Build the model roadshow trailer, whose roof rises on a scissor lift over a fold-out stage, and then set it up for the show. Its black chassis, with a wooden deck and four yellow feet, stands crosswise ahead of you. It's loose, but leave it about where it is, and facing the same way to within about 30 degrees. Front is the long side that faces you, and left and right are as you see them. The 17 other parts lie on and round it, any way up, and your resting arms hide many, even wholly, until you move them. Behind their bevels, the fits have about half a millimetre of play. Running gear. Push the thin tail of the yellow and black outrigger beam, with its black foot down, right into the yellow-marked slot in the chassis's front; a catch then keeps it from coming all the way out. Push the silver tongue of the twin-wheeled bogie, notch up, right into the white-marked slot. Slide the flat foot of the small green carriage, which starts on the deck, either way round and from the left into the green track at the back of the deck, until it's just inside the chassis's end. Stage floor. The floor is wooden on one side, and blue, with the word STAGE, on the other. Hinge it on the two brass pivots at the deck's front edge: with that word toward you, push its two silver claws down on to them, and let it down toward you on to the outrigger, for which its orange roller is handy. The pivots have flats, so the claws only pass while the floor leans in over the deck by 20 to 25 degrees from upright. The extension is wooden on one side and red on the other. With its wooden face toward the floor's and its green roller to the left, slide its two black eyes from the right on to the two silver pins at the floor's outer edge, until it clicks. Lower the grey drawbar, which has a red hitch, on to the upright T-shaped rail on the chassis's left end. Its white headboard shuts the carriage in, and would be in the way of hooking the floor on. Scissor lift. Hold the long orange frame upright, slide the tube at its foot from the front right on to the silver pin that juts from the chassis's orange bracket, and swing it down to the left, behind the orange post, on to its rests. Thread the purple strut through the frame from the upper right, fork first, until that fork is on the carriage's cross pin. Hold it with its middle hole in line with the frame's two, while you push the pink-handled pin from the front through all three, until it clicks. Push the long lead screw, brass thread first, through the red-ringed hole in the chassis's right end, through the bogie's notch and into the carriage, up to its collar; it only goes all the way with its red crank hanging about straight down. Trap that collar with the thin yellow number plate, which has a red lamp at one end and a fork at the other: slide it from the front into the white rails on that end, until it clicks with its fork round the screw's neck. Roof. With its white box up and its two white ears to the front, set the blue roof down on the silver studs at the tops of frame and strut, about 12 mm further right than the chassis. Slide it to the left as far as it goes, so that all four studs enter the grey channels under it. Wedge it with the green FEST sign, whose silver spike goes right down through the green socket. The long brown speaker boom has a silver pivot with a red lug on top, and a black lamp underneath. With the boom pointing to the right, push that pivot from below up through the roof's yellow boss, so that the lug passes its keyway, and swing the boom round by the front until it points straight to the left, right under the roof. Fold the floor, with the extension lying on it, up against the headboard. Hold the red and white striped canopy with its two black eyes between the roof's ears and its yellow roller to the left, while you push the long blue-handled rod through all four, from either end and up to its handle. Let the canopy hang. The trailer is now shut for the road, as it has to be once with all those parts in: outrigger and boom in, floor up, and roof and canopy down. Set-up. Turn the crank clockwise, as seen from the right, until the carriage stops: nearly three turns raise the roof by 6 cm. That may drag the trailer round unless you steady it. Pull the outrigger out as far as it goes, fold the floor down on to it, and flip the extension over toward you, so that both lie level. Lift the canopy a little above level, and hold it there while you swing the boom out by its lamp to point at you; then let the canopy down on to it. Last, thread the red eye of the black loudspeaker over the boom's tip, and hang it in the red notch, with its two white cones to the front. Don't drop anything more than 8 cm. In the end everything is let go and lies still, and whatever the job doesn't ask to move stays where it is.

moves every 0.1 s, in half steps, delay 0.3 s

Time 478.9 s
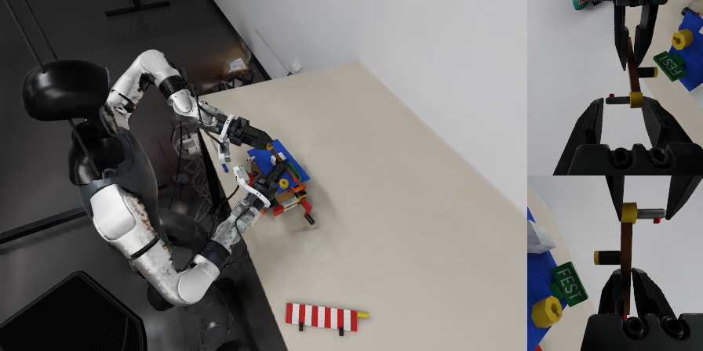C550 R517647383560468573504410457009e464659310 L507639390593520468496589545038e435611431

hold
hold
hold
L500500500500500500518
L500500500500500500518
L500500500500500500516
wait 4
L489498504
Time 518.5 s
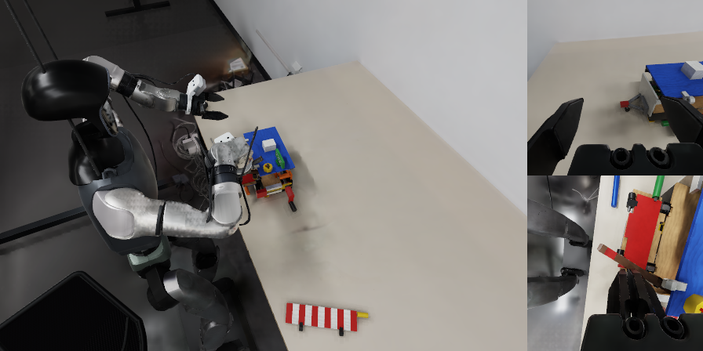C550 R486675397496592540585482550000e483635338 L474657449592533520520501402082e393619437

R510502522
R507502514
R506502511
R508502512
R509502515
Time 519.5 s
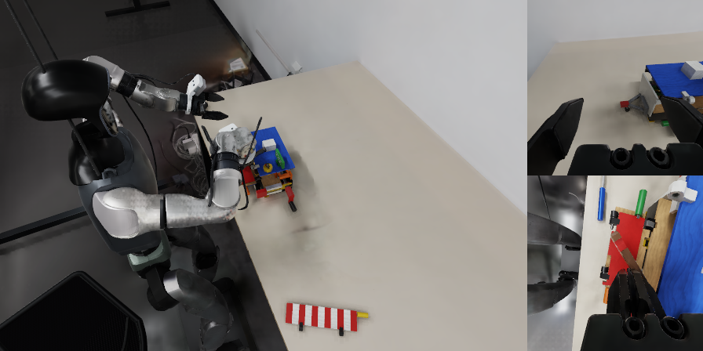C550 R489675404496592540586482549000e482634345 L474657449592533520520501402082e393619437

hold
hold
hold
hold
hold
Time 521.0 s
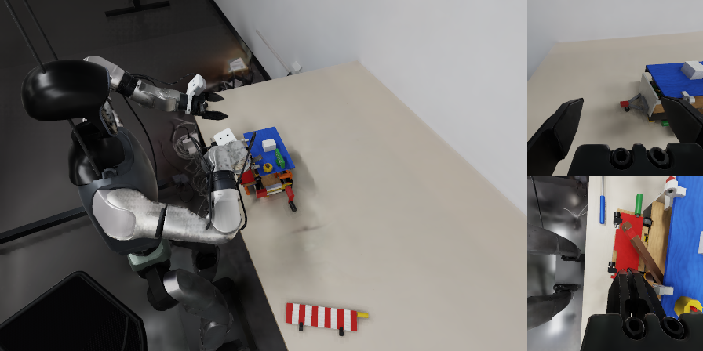C550 R485674398501582558589473537000e480643333 L474657449592533520520501402082e393619437

R483514510546520498500
R484508511546522500500
R492500508544524499500
R498496506541526500500
R507490499538528499500
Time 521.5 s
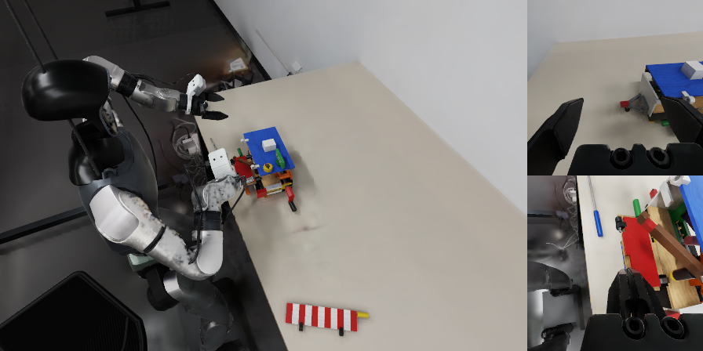C550 R482682399513558581594467509000e466661322 L474657449592533520520501402082e393619437

R511488496538528499500
R521488487534530497500
R528484481533532495500
R533484479530532496500
R530484480526528496500
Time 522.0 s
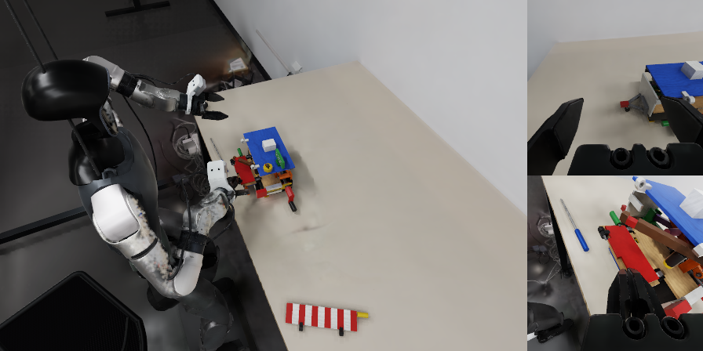C550 R486681397533535588592466479000e454669316 L474657449592533520520501402082e393619437

R527488483521524496500e480504491
R517494496514514497500e494502499
R505502509510506502500
R497508516505500504500
R495506517504498506500
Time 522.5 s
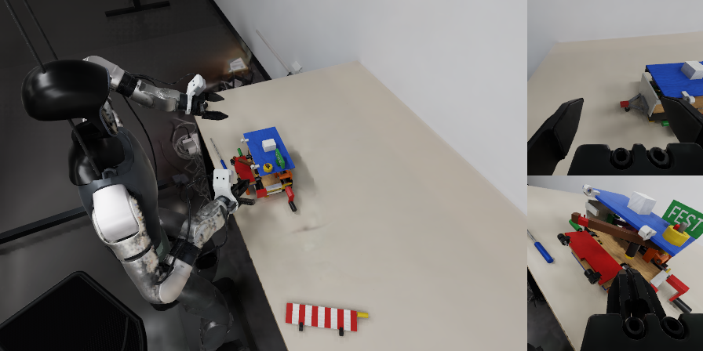C550 R494678394551520584584466457000e449670315 L474657449592533520520501402082e393619437

R495506517
R495506515502498505500
R495506515503500503500
R491504511
R486504507
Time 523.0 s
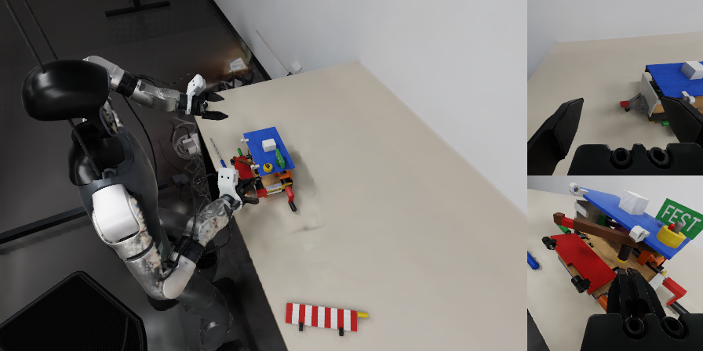C550 R497679396552519583583466456000e450671317 L474657449592533520520501402082e393619437

R485500504
R485500504
R485502504
R485502504
R488500503
R493500501
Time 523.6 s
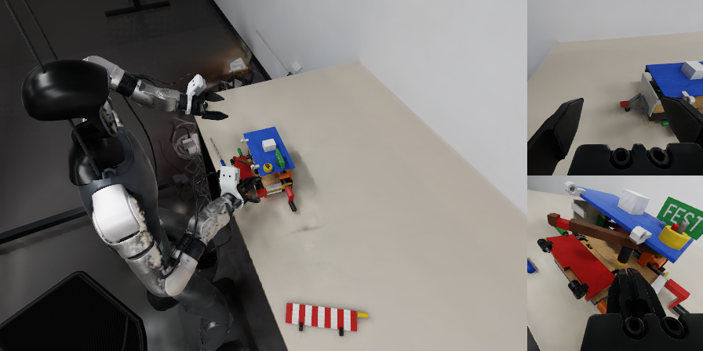C550 R497679397553519583583467455000e450671319 L474657449592533520520501402082e393619437

R496500500
hold
hold
hold
hold
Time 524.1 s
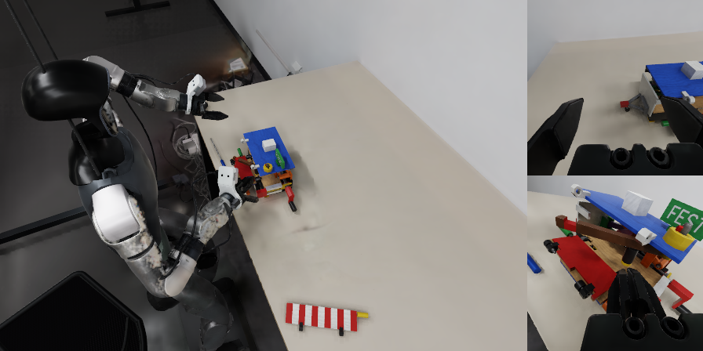C550 R496679398552519583583468455000e450671319 L474657449592533520520501402082e393619437

R506498507
R512496514
R515496520499500502500
R515500522
R516502522
R518502519
R513500514
R512500512
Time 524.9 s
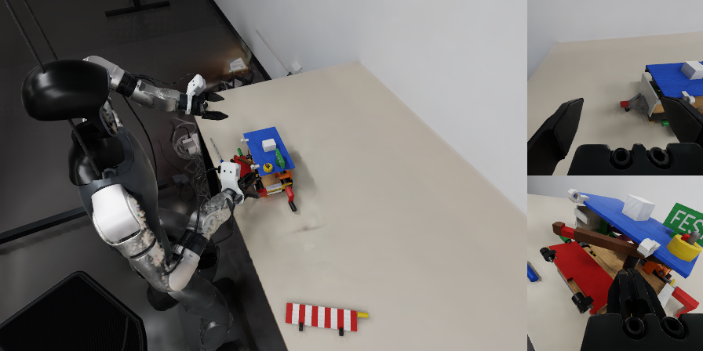C550 R498679402552519584584469455000e452671322 L474657449592533520520501402082e393619437

R513498510
R515496511
R515494511
R517494512
R512496507
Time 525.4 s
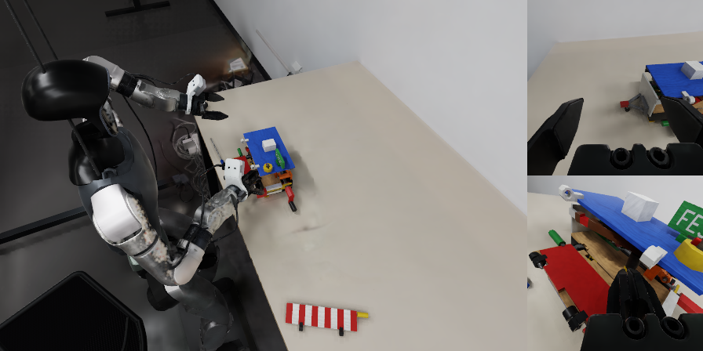C550 R500679404552520583584469455000e454671325 L474657449592533520520501402082e393619437

R509496504
R506494502
R504494502
R504492502
R504492502
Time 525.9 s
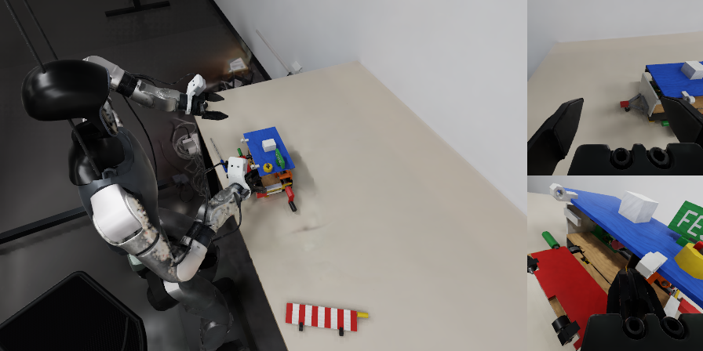C550 R501680405552520583584469455000e455670326 L474657449592533520520501402082e393619437

R504494502
R502496501
hold
hold
hold
R483500488 L511488500511510494460
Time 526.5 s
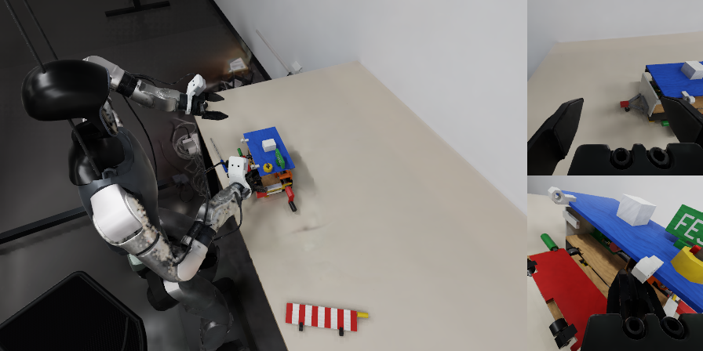C550 R502679405552520583584469455000e455670326 L474657449592533520520501402082e393619438

R467502475500498500500 L519476502523520488460
R478502451500504504500 L524470500531528485460
R499502432498510510500 L522470499532528486460
R509498443500512511500 L516476498524520491464
R524500445501514513500 L513484495522518494480
R538504442502520516500 L511490490521520496500
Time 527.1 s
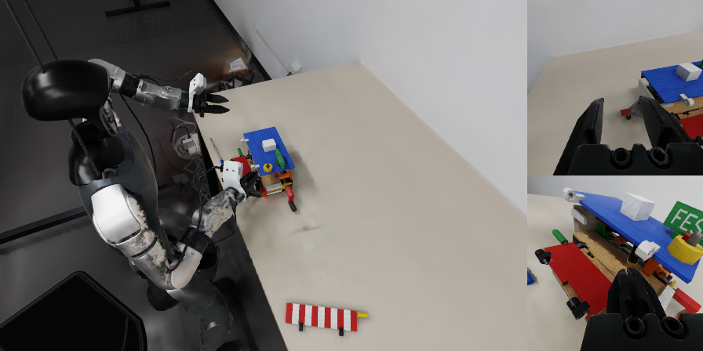C550 R499679397554521582583471453000e452671321 L477653448597524510506514401012e393622438

R549506432500524520500 L512492488523522497500
R548498429503524519500 L509496489522522499500
R545490426503524519500 L510500487523520501500
R544484423505524518500 L508502486523520501500
R529490447503516512500 L506500492517514501500
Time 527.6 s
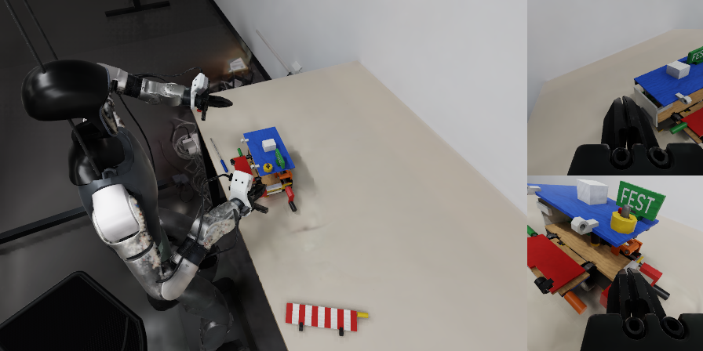C550 R508677384562526574578482440000e451670316 L480652446598521498491529405000e394626439

R526484446504516511500 L503506493516514503500
R524478439507516509500 L504508491518516503500
R528468425509520510500e500484470 L506510487520520504500
R519480447505514509500e502488475 L503510493514514504500
R514474447504514506500 L504514495515514506500
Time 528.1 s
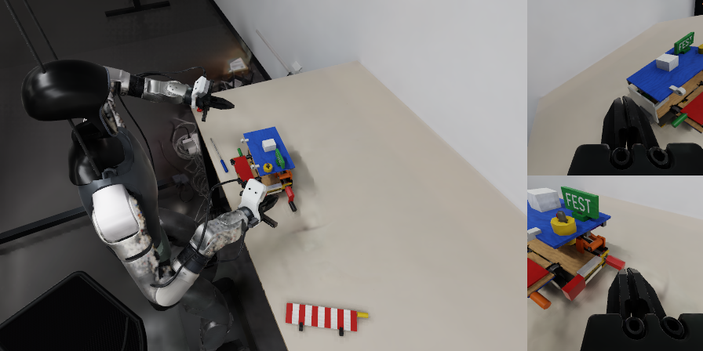C550 R514673373569528567572490431000e451669313 L481653444597523489480540411000e395628440

R513470440506514507500 L505516493517514507500
R515460426507516505500 L506520492521518507500
R510474446505512504500 L502516494515512506500
R508478442500508504500 L503518497517512507500
R508478431498508504500 L505518498518514508500
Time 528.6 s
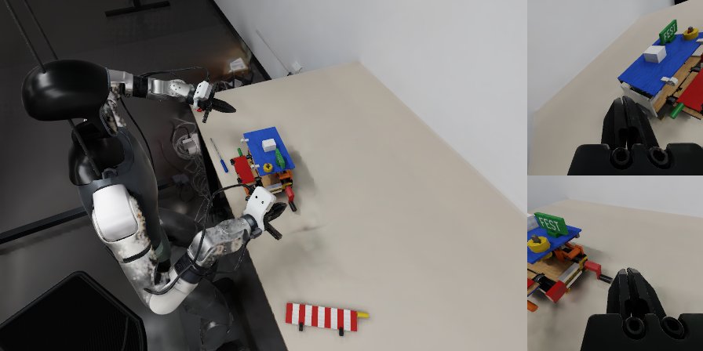C550 R518665361574527561564497423000e451666308 L481656442594529480467549419000e397630440

R510472417497510503500 L506526501522516510500
R508480442498508504500 L504520502515510506500
R505492469498506504500 L507530503519512511500
R501504487 L515538505527518514500
R502504490 L528556506533520519500
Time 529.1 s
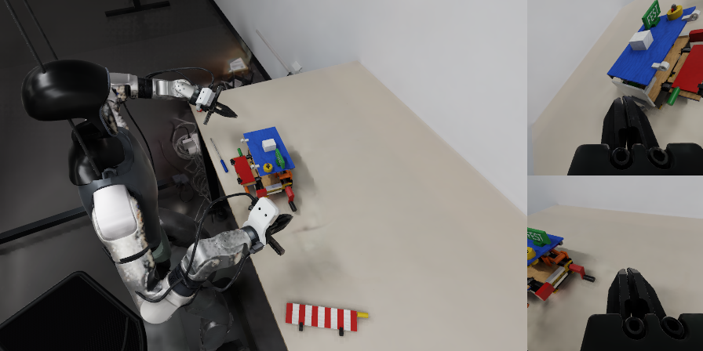C550 R520658349577527557560498420000e450663303 L482661441589538475456557430000e401634441

R502504490 L530568511536520522500
R502504490 L533568505530516522500
R501504492 L530558500523514518500
R501504494 L527544499518510514500
R502504496 L523534497513508510500
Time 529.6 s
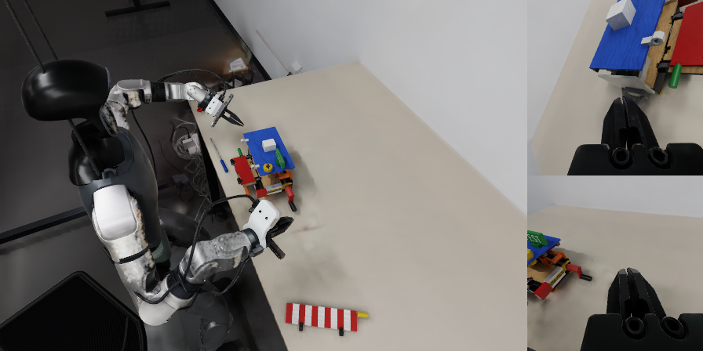C550 R520658348577528557560499420000e451662302 L488672442580553473441564451000e409639441

R501504498 L516520498508506506500
L515512496506504502500
L517508492
L519506491
L520504494
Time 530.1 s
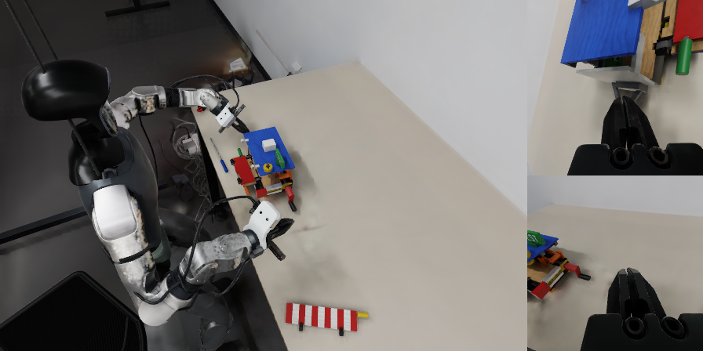C550 R520659347578529556559499419000e450662302 L492680442574562474433562460000e418643439

L520502494
L519502491
L517500492
L514496493
L511494494
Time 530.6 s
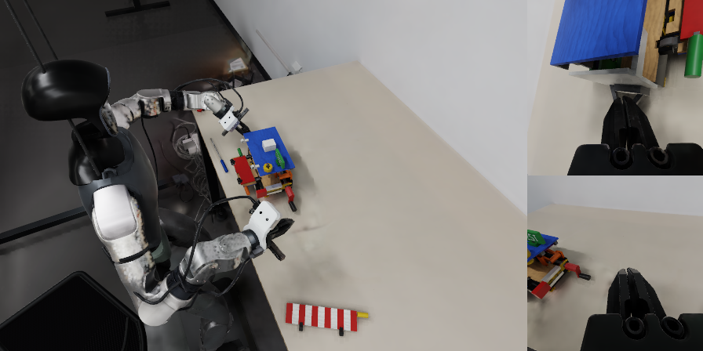C550 R520659347577529556559499419000e450662302 L495682441573563474432562460000e421644438

L509492495
L508492492
L508490492
L508490492
L506492496
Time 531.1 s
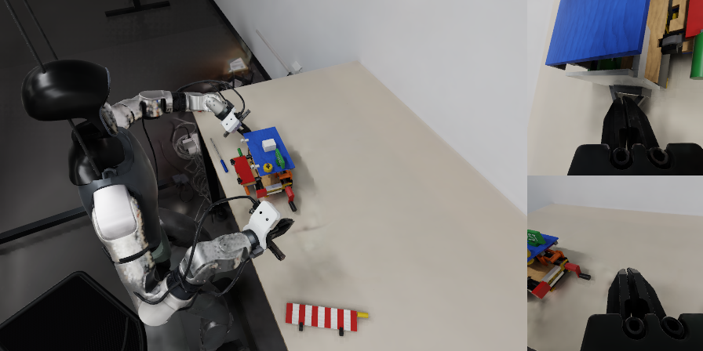C550 R520659347577529556559499419000e450662302 L496683441573563474433562460000e422645438

L505494498
L503498499
hold
hold
L502498490
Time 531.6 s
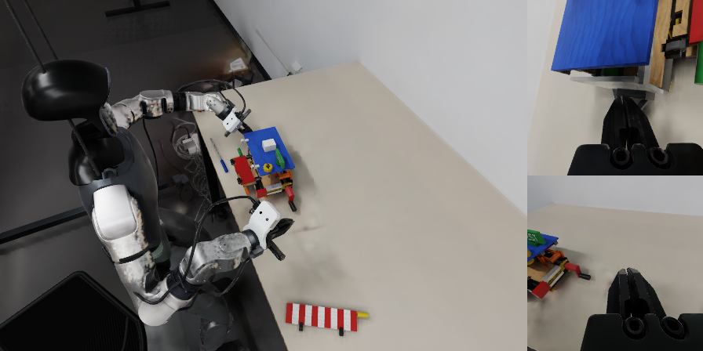C550 R520659347577529556559499419000e450662302 L497682440574562473433563461000e422644438

L506498481
L506498472
L504500471
L503500462
L504500451
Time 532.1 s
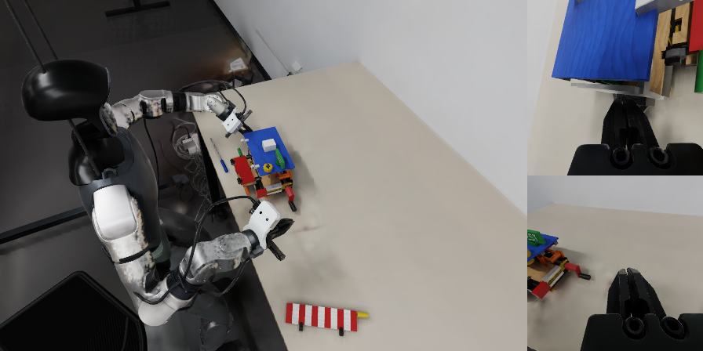C550 R520659347577529556559499419000e450662302 L497682438574562475434563460000e422644438

L506500441496508498500
L507500433496512500500
L507500424494514499500
L509500414493518497500
L508498416491522496500
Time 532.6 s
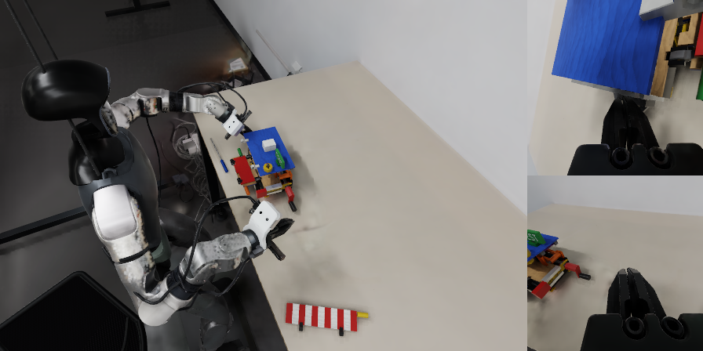C550 R520659347577529556559499419000e450662302 L497682438575564484436564457000e420643439

L508498410489526495500
L510498402489528495500
L509498404489528495500
L511496400487528494500
L511494400487528494500
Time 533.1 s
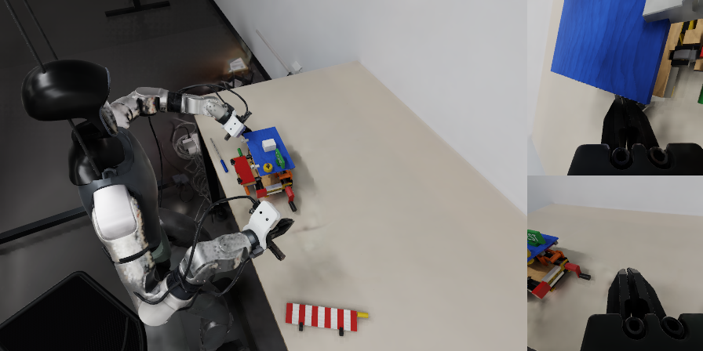C550 R520659347577529556559499419000e450662302 L497682438575565489438564456000e419643439

L511494404487528494500
L510494402487528494500
L511494400487528494500
L511492400487528494500
L511492404485530494500
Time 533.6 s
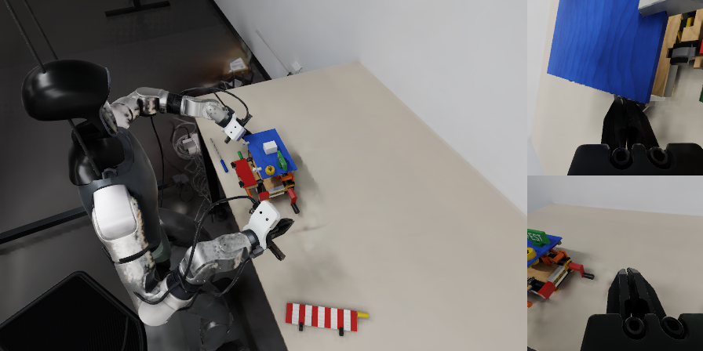C550 R520659347577529556559499419000e450662302 L498683435575565489437564456000e419643439

L509490408485530494500
L510488413485530494500
L509488414486528492500
L509488414486528492500
L511488415486528492500
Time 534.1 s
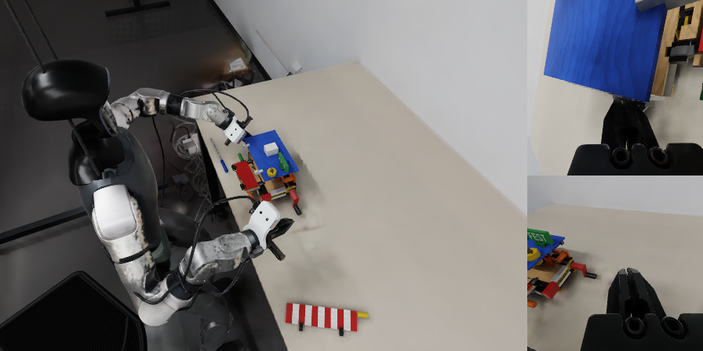C550 R520659347577529556559499419000e450662302 L498683434574566489437564456000e420643439

L509488414487528494500
L509488414487528494500
L509490414485528494500
L509488414486528492500
L511488415486528492500
L511488415486528492500
L509488414486528492500
L500500500500500500500
hold
L502500490
L502500490
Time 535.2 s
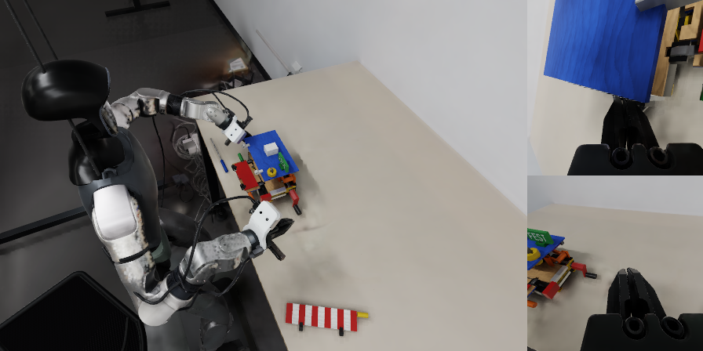C550 R520659347577529556559499419000e450662302 L498683434574566489437564456000e420643439

L503498488
L503498488
L507494468494510498500
L511490448491514496500
L516486433490518493500
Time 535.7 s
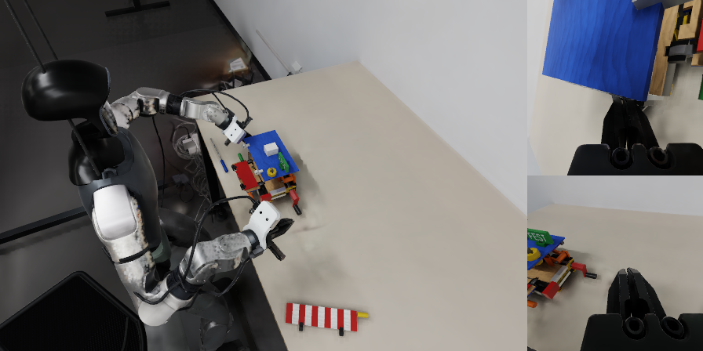C550 R520659347577529556559499419000e450662302 L498684434574566489437564456000e420643439

L519484417486522492500
L521482407487520490500
L520480398487520490500
L522480388485522489500
L523480381484524491500
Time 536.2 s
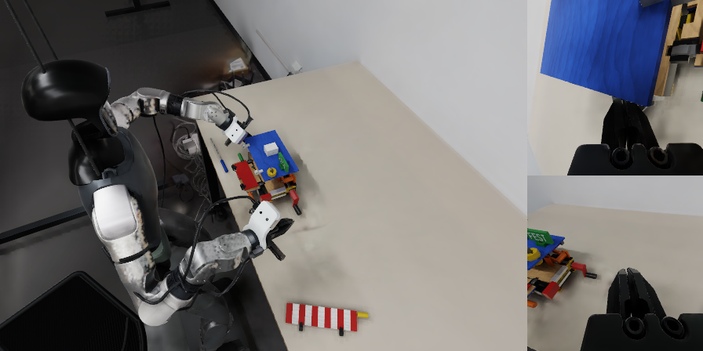C550 R520659347577529556559499419000e450662302 L498684434574567491437563454000e421643439

L522478383484522491500
L521478387487522490500
L519478391487520490500
L519478395487520490500
L516478402487520490500
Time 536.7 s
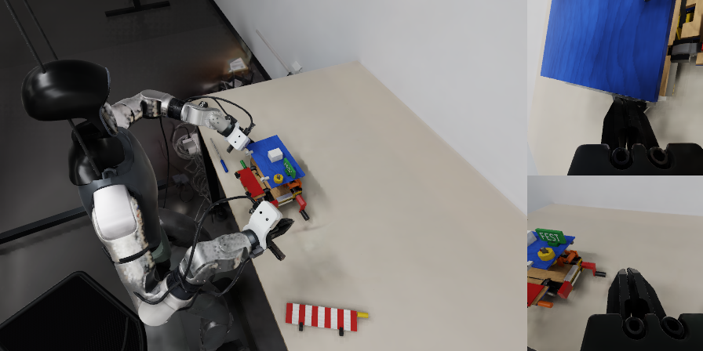C550 R520659347577529556559499419000e450662302 L500684426574567492439563452000e423644437

L514476408487522490500
L505480437491518492500
L500482459493514495500
L500484465493514495500
L500488476495510496500
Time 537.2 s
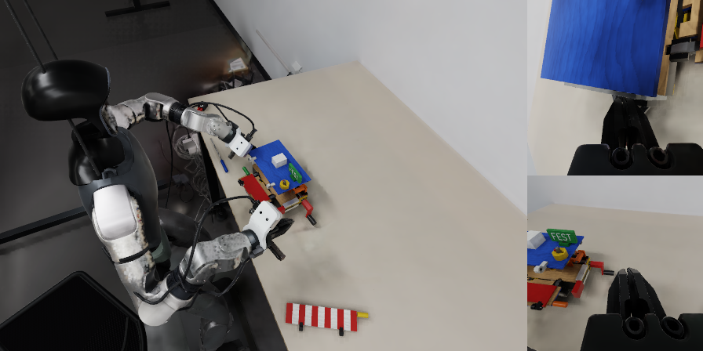C550 R520659347577529556559499419000e450662302 L501684421575566494440563451000e425645436

L497490486497508497500
L497492492499506497500
L498494495
L497496501501502498500
L495498507
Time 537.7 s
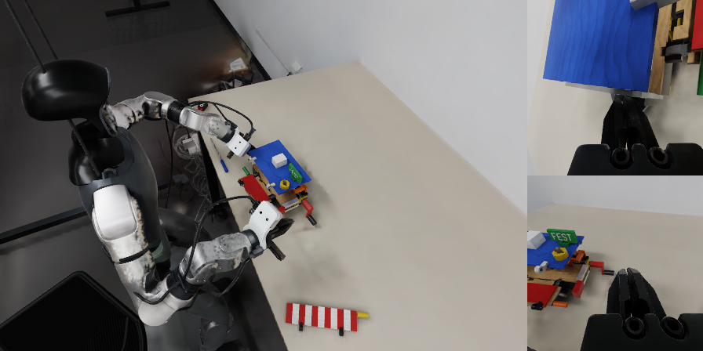C550 R520659347577529556559499419000e450662302 L500683420575566492439563451000e424645437

L495500511503498499500
L495502517
L497502518504494500500
L497500516
L498500514
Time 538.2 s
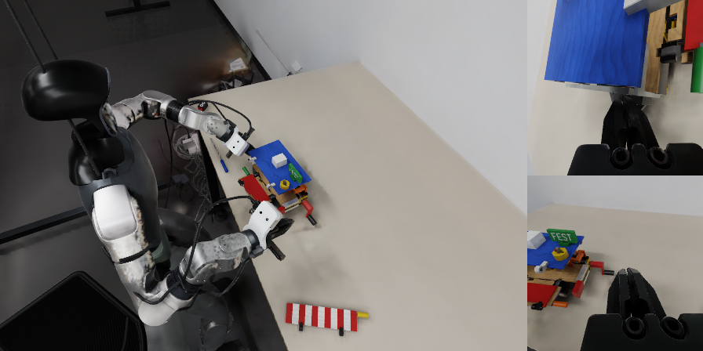C550 R520659347577529556559499419000e450662302 L500683420575565490439563452000e423644437

L499500508
L500500511
L500500511
L499500508
L499500506
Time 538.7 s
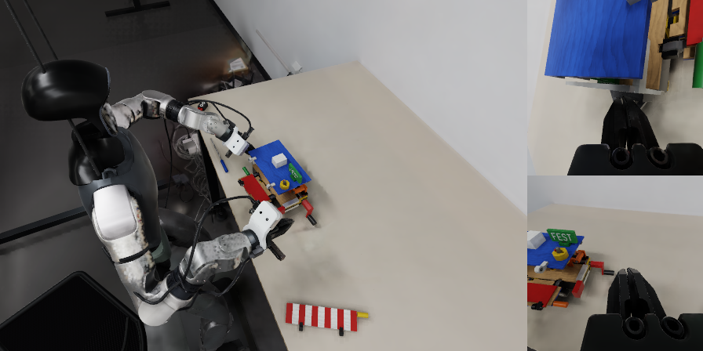C550 R520659347577529556559499419000e450662302 L499683421575566492440563452000e423644438

L498500504
hold
hold
hold
hold
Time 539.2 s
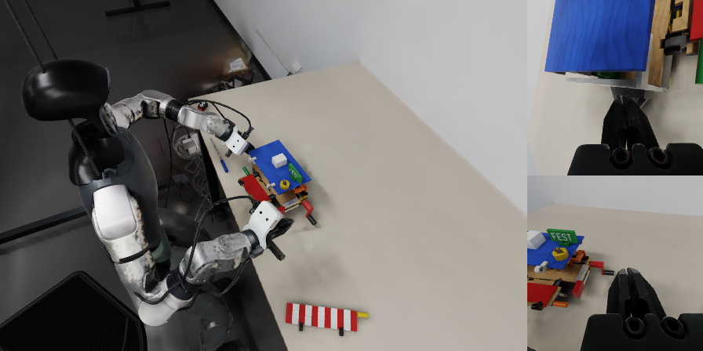C550 R520659347577529556559499419000e450662302 L499683422575566493440563451000e422644438

R503524497484500497526 L485480500496500498500
R504548495468502497526 L468464497491498496500
R505564493455502494519 L474458504482488492500
R505564493453502493500 L491464505472482488500
R502558494452500490500 L502468516469476486500
R500554496455500489500 L502466525469472486500
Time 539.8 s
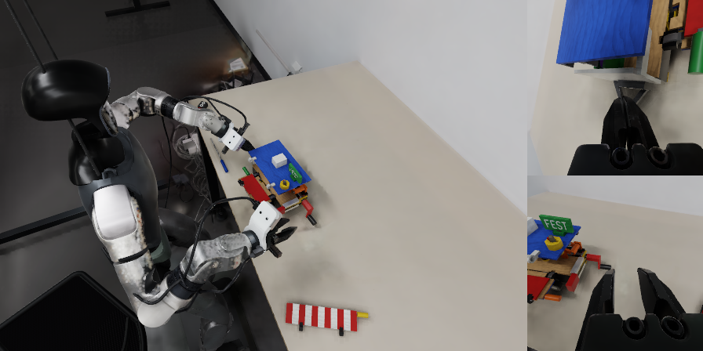C550 R520665347578535552559487420025e450661301 L495679423577564493443563448000e419643439

R495548496454496486500 L500464530469472486500
R494544498454494485500 L496464533469470486500
R492538499455492483500 L491464535469470486500
R489534504458490482500 L490462533467472486500
R488526508459488480500 L485460535467472486500
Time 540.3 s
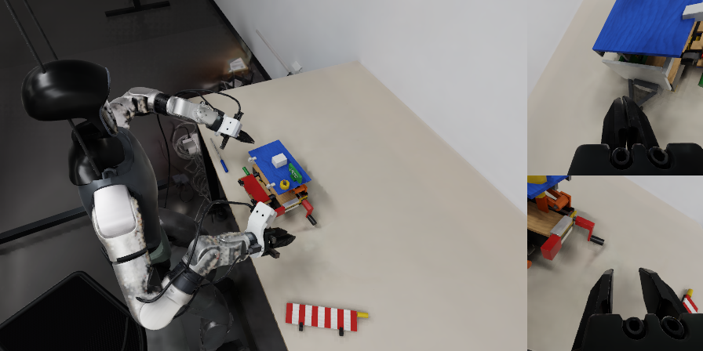C550 R519676347580545540559456432025e451659299 L495673429583555497462553425000e413643440

R486518513459484478500 L483460534467472486500
R482514516460482476500 L479458534467474486500
R481514518460482476500 L476458531466476483500
R477510523463480475500 L469458530466476483500
R474508524465478474500 L467456527467476481500
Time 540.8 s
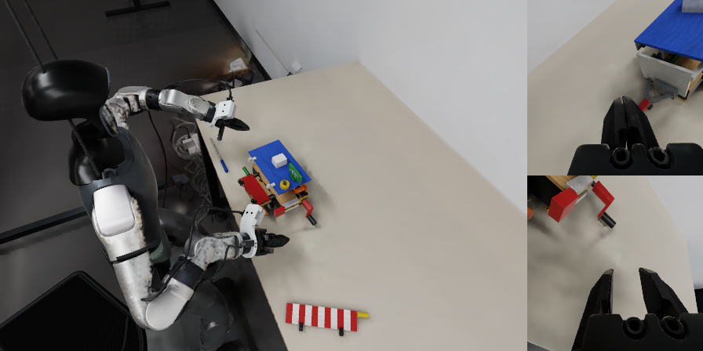C550 R515683349582545535557429458025e453657298 L490666438588547505487534407000e405642440

R468504528466476472500 L460456526468476479500
R468500534468474473500 L454462526468476478500
R460500537471472472500 L451460527471474472500
R459500535473472473500 L452458525476474470500
R471496522483480479500 L469466517485482478500
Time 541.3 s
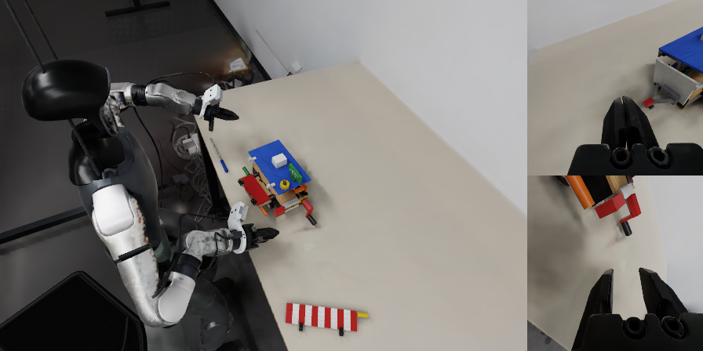C550 R509685355583540538549414485025e456656299 L481662444590542512506514401000e395639439

R473494523486482483500 L492464509495492482500
R473494523487484484500 L503480503498498490500e497510497
R474490526488482482500
R474494519491486485500
R485494520495488487500 L497504501
